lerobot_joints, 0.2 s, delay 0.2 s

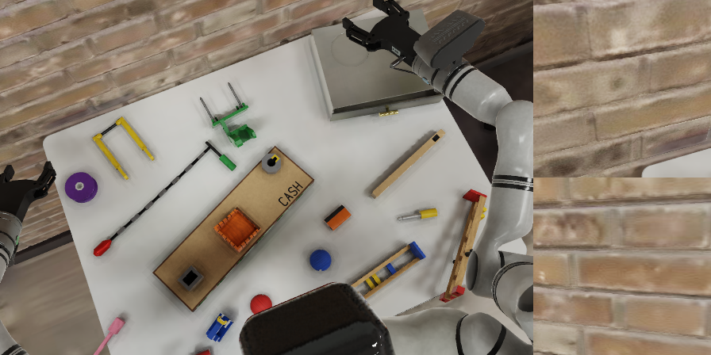R joints 11 119 -50 -86 -115 -56 120, 518 -327 227, 92 25 -30, 26 -97 0, 62. L joints -21 -116 53 73 134 59 -128, 521 317 120, 78 -24 -59, -30 -96 -1, 62. Camera 116 27 990, 25 -11 -96, -39 -92 0
{"right_j1.pos": 11.2, "right_j2.pos": 119.3, "right_j3.pos": -49.9, "right_j4.pos": -86.1, "right_j5.pos": -114.6, "right_j6.pos": -56.1, "right_j7.pos": 120.0, "right_grip.pos": 100, "left_j1.pos": -20.8, "left_j2.pos": -115.7, "left_j3.pos": 52.6, "left_j4.pos": 73.3, "left_j5.pos": 133.6, "left_j6.pos": 59.3, "left_j7.pos": -128.0, "left_grip.pos": 100}

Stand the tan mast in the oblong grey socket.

{"right_j1.pos": 8.2, "right_j2.pos": 121.9, "right_j3.pos": -51.3, "right_j4.pos": -96.4, "right_j5.pos": -125.3, "right_j6.pos": -62.7, "right_j7.pos": 138.2, "right_grip.pos": 48, "left_j1.pos": -20.8, "left_j2.pos": -115.7, "left_j3.pos": 52.6, "left_j4.pos": 73.3, "left_j5.pos": 133.6, "left_j6.pos": 59.3, "left_j7.pos": -128.0, "left_grip.pos": 100}
